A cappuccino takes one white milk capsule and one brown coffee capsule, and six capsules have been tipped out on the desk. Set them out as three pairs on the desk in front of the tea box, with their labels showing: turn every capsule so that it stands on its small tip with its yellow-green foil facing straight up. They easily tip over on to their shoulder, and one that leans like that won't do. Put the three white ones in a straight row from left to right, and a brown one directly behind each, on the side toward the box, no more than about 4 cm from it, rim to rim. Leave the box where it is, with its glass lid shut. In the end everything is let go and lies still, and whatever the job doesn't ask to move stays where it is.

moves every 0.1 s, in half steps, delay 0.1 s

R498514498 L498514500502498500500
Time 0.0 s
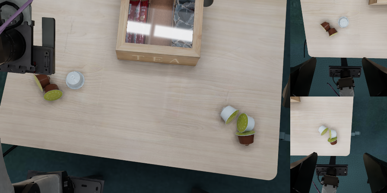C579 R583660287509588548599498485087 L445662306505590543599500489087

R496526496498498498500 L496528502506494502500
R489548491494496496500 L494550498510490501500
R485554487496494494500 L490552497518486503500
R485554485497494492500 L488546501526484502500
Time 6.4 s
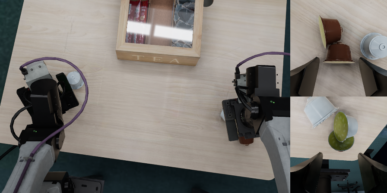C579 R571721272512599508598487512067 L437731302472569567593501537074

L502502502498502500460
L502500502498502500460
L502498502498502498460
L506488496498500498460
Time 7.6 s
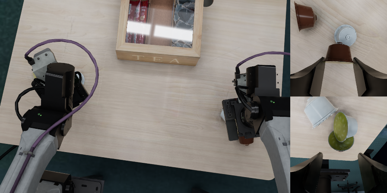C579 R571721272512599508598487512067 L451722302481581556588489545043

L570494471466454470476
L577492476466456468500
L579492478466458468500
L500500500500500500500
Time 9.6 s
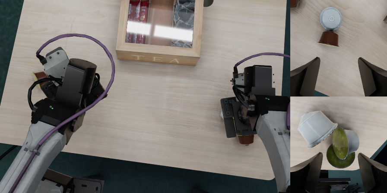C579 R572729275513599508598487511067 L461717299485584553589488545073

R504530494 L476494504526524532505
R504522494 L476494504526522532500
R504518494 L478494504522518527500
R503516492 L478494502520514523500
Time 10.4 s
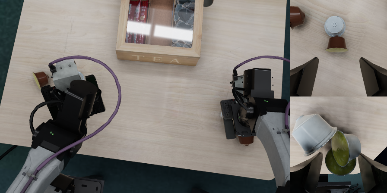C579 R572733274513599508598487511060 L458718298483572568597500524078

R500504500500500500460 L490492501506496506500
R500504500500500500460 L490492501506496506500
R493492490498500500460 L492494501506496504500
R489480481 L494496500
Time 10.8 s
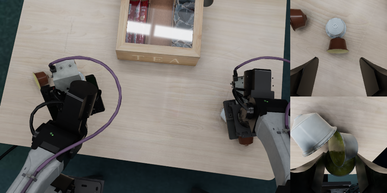C579 R572733274513599508598487511053 L457718298482570569597501525078

R470466476502502500490 L496498500
R452454471508502497490
R432452475522502492490
R426460479533506488490
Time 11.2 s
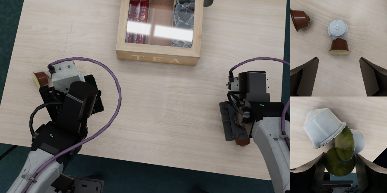C579 R568730273512599512598486513053 L456717298480569570597502526078

R431470493541510485490
R437472517549514486490
R441470544557514490490
R440466564564512493490
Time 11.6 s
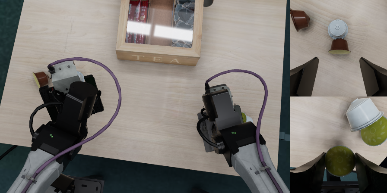C579 R555727270516595527596479516053 L456717298480569570597502526078

R441464578568510499490
R442460588568508503490
R445456596571508509490
R445452604573506513490
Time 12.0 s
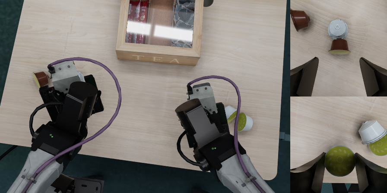C579 R545726278517585550596473513053 L456717298480569570597502526078

R445452606573506517490
R446450610572504519490
R447450606572504523490
R449448602572502525490
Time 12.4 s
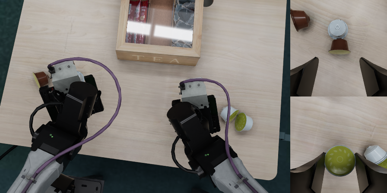C579 R539725289512569571597477507053 L456717298480569570597502526078

R454444589572500529490
R456438581573500533490
R463436569573500537490
R466434561571500541490
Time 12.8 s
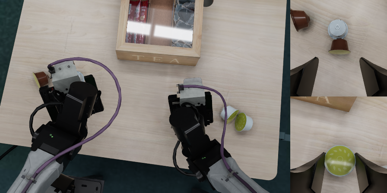C579 R535727298505551586599485504053 L456717298480569570597502526078

R475440548561500536490
R479442540550500530490
R484450531538500523490
R488458525529500518490
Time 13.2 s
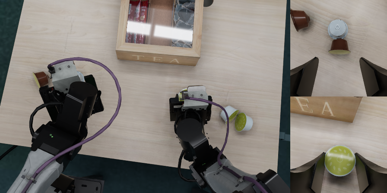C579 R533727301500535594600494503053 L456717298480569570597502526078

R489466521521500515490
R489472517517500513490
R489478515515498511490
R489484513513498509490
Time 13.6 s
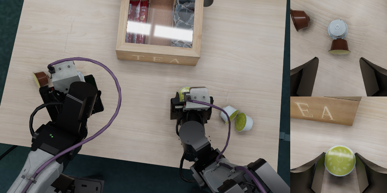C579 R533727302499531595600497502053 L456717298480569570597502526078

R491488511511498507490
R493494509508500505490
R494494506506500506490
R494494504504500504490
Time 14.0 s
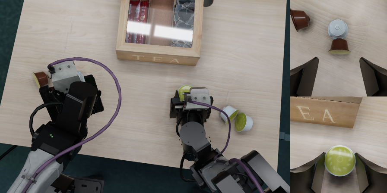C579 R533727303499527596600499502053 L456717298480569570597502526078

R494494502
R496494502
R494496502
R494496502
R494494502
R494494502
R496496502
R496496502
R496496502
R496496502
R498496502
R498498502502500502528 L501508508
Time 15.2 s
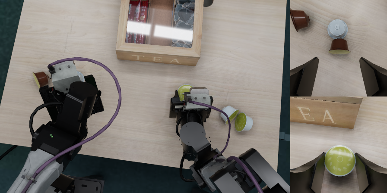C579 R532727303499527596600499502053 L456717298480569570597502525078

R498498502502500502528 L503514514504500500500
R498498502502500502525 L501528516
R498494502 L499540514
R500484498502500502500 L499540514
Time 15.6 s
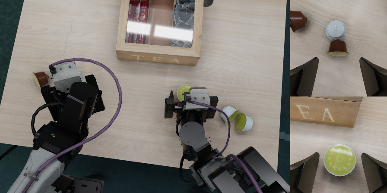C579 R532728303499527596600499502080 L457720299481568571597501525078

R501480490498500498500 L497536518
R505456480 L497528520
R506438470494498496500 L497526518
R515444455491490493500 L497526512500500502500
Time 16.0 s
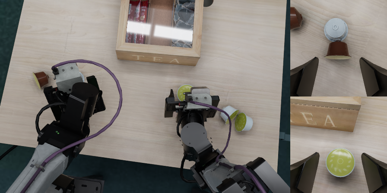C579 R532722303498524597600501502080 L456726300481569570597501526078

R528468444487482485500 L497530508496500502500
R539512435480470477500 L494522506
R547544432476460472500 L494514504
R549558430476452474500 L496506502
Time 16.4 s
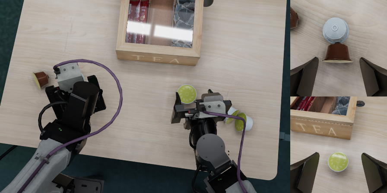C579 R536709298491520598600502509080 L456729301480569570597501526078

R539556429480446475500 L498506500
R531538432489442481500 L496508498
R525528432493438482500 L496508498
R526522440497442482500 L496508498496502504460
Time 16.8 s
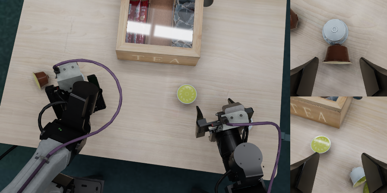C579 R549711291479523595597494523080 L456729302481569570597501526078

R520522444499444482500 L496506498498502502460
R506528449497444484500 L498502498500500502460
R501524456499446486500 L498502498500500500460
R493518464499448488500 L502490494498498500460
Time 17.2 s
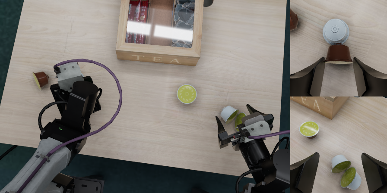C579 R559713286468525591592486536080 L456730302480569570597502525053

R494504474503450490500 L503480488496498500460
R491490483507452489494 L518470477487488491490
R493490484509456489494 L532460466481478483490
R491490485507460491492 L547458463478470473490
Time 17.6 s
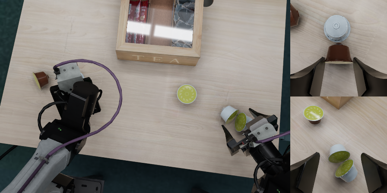C579 R562717283454529584584483552076 L457729300480572567596501527053

R491492483508462493500 L547466453474462472490
R491492485506464496494 L546482443470458470490
R491492485506468498500 L550490440466456468490
R489492483504472502500 L558494446466456468490
